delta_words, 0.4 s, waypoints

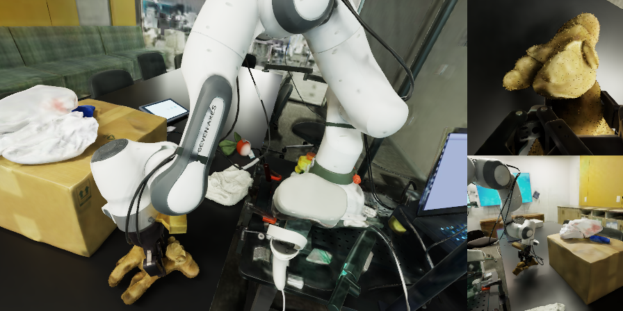R -97 568 349, 26 97 -1, 22 -7 -97, 53. Camera 647, 8 52 85, 99 -16 0

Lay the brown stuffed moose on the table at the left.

R left 11 down 23 near 9 cw 1 close 39
